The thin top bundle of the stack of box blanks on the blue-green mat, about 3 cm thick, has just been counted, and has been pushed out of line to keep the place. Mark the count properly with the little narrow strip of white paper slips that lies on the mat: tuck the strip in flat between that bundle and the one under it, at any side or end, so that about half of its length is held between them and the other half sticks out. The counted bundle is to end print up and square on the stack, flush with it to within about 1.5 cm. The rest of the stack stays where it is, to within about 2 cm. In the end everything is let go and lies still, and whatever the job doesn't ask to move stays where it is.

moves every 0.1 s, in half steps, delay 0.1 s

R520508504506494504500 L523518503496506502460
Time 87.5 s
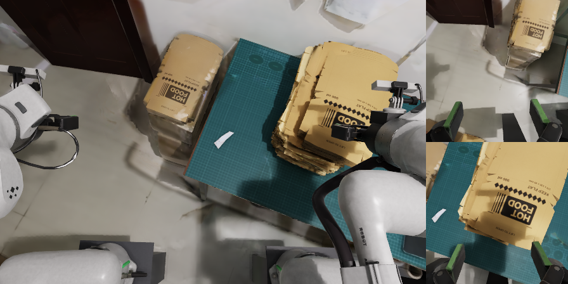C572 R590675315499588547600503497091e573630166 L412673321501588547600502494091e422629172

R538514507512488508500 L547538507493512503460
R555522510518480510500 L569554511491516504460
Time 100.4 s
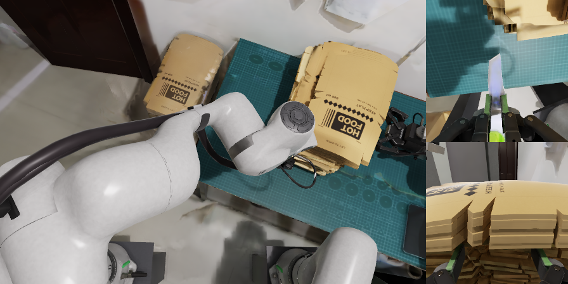C572 R627728341409500542542501591091e654677210 L547722304500600500589500455016e449610253

R501460506 L600498474
R502456505 L606502476
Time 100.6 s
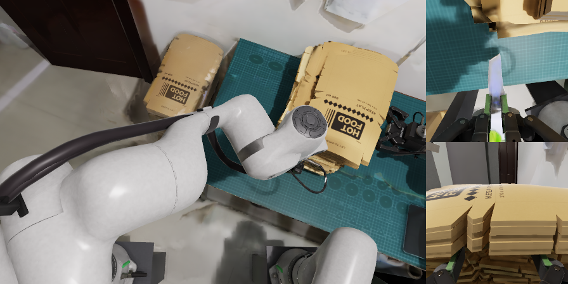C572 R627726342409500542542501591091e654675210 L553721301500600499589500455016e451612254

R500454504 L608504477
R500452504 L605504479
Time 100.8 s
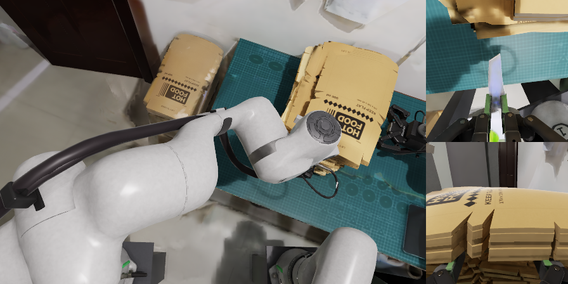C572 R627725342409502542542501591091e653674210 L559721298500600499589500455016e454613256

R500448504 L585504488
R498444505504502505500 L574504493
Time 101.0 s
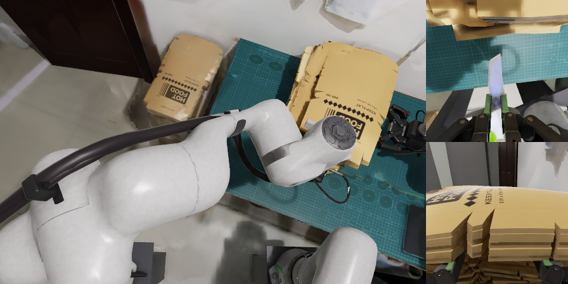C572 R627725342409503542542500591091e653672210 L565721295500600499589500455016e458616257

R498442505502502505500 L565502497
R498440505503502507500 L561500499
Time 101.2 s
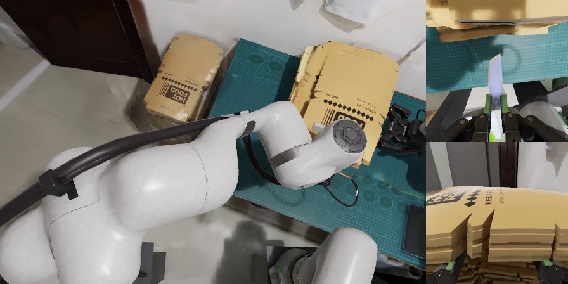C572 R627724342409503542542500591091e653671210 L569721294500600499589500455016e460617258

R498442505503502507500 L556500499
R495440504503502507500 L550502499
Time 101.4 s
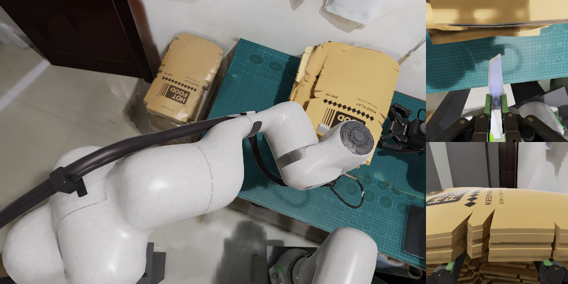C572 R627723342409504542542500591091e653670210 L572720293500600499589500455016e462619259

R497442503503502507500 L545504502
R497442503503502507500 L541504503
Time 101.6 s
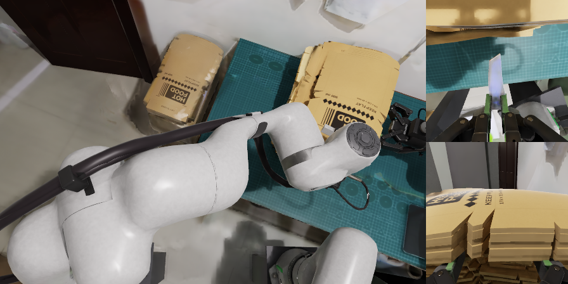C572 R627722342409504542542500591091e653670210 L574720292500600498589499455016e463620259

R497442503503502507500 L539504504
R497442503503502507500 L537502505
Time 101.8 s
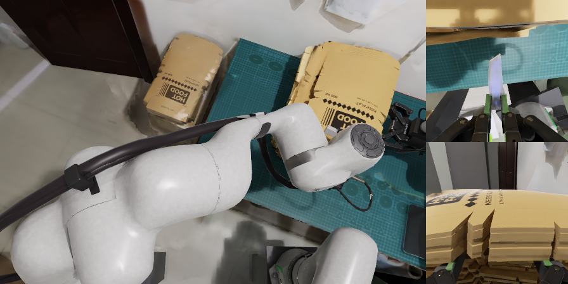C572 R626722342409504542542500591091e653670210 L575720291500600498589499455016e464620259

R497442503503502507500 L537502503
R497446503503502507500 L531504506
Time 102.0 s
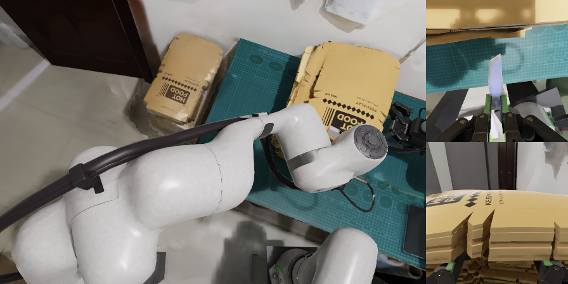C572 R626721342410504542542500591091e653669210 L576720291500600498589499455016e465621259

R497448503503500507500 L526504508
R498450501504500509500 L522504510
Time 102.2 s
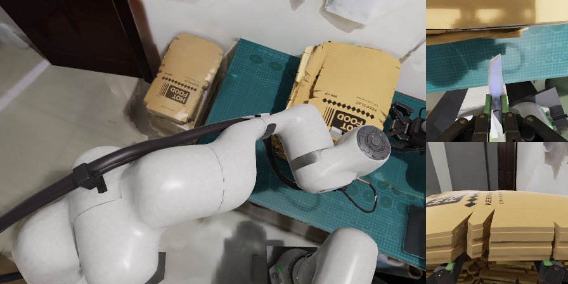C572 R626721342410504543543500590091e652669210 L577720290500600498589499455016e466621260

R498450501504500509500 L520504511
R498454501503500507500 L518504511
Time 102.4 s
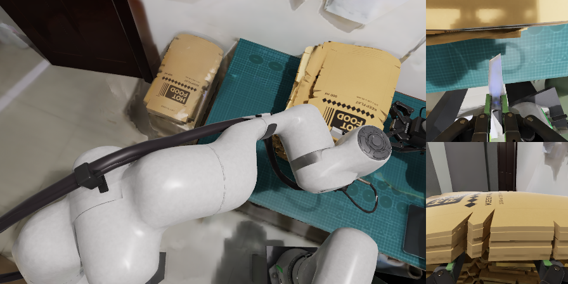C572 R626719343410503543543500590091e652669209 L578720291500600499589500455016e466622260

R500468500503500507500 L517504508
R502482499502500505500 L513504505
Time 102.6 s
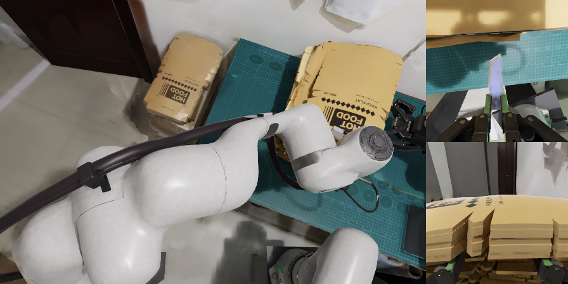C572 R625715343409502542542500591091e652668208 L579720292500600500589500455016e467623260

R504496498 L508502503
R505500498 L503500501
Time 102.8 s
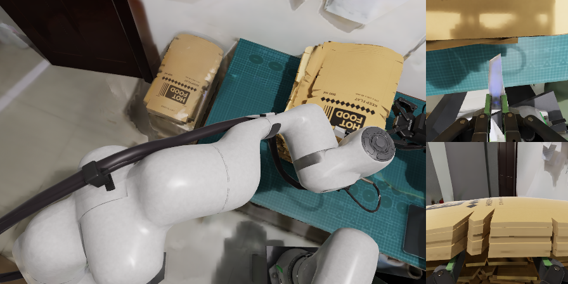C572 R625715343409502542542500591091e652668208 L580721292500600500589500455016e468623260

R506500499
R504502500 L496498500
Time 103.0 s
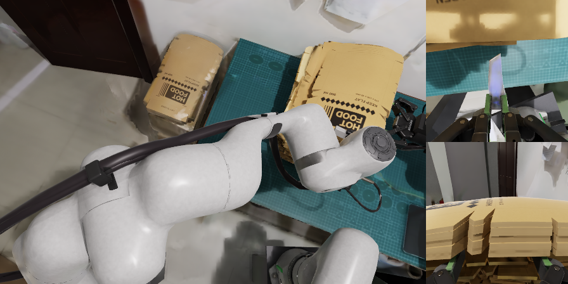C572 R626714343409502542542500591091e652669208 L580721292500600500589500455016e468624261

R505502502 L496498500
R503502503 L496498500
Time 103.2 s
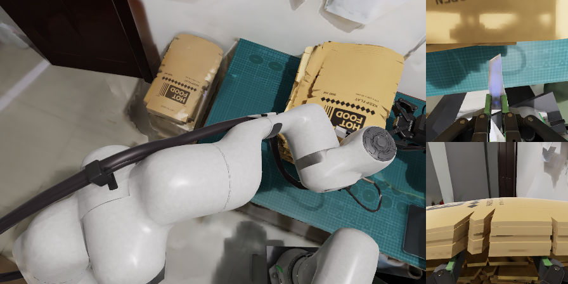C572 R626714342410500543543500590091e652670207 L580721292500600500589500455016e468624261

R503504503 L496498500
R503504503 L496498500
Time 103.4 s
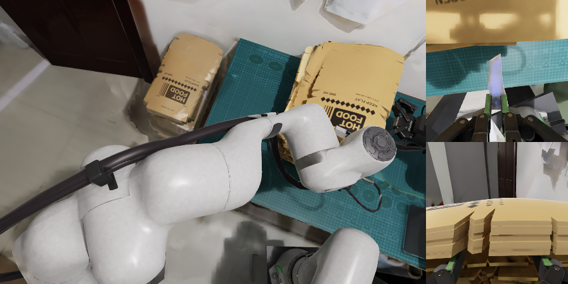C572 R626714342410499543543500590091e652671207 L580721292500600500589500455016e468624261

R503504503 L496498500
R505504502 L496498500
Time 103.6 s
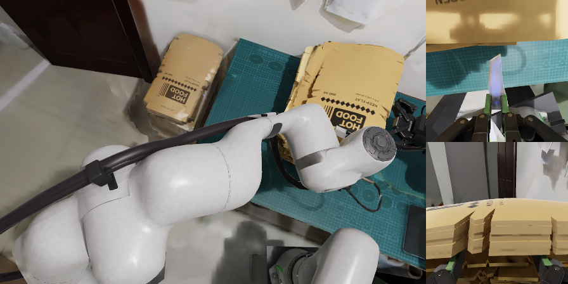C572 R626714342410499543543500590091e652671207 L580721292500600500589500455016e468624261

R505504502 L496498500
R503504503 L496498500
R502506504 L496498500
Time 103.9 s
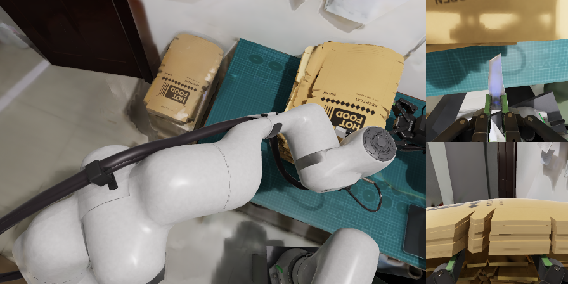C572 R626714342410499543543500590091e652671207 L580721292500600500589500455016e468624261

R501506502 L496498500
R499506503 L496498500
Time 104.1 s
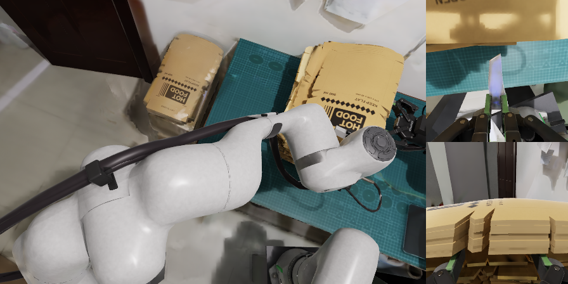C572 R626714342410499543543500590091e652671207 L580721292500600500589500455016e468624261

R499506503 L496498500
R499506503 L496498500
R499504503 L496498500
R499504503 L496498500
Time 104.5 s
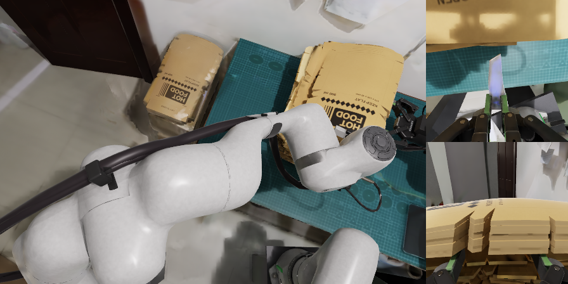C572 R626714343410500543543500590091e652671207 L580721292500600500589500455016e468624261

L497500497
L497500497
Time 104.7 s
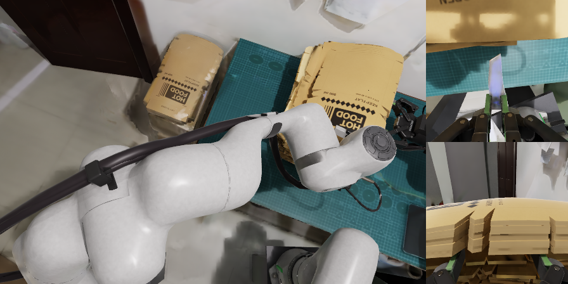C572 R626715343410500543543500590091e652671208 L580721292500600500590500455016e468623261

L497502497
hold
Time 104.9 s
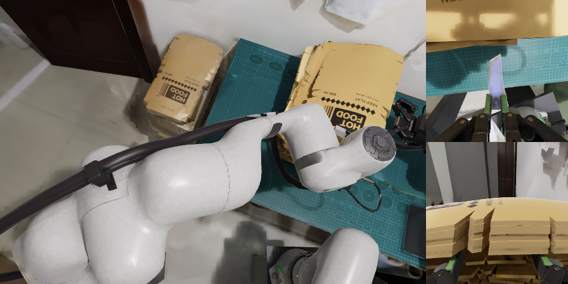C572 R626715343410500543543500590091e652671208 L580721292500600500589500455016e468623260

hold
hold
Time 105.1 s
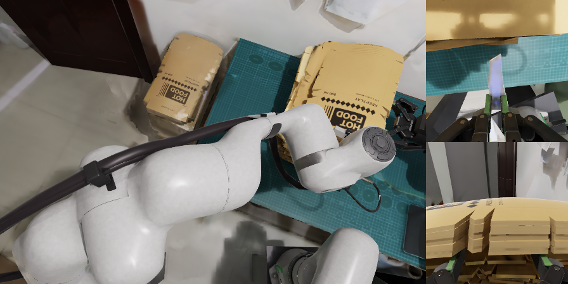C572 R626715343410500543543500590091e652671208 L579721292500600500589500455016e468623260

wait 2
L505502511
L509504520
L517504536
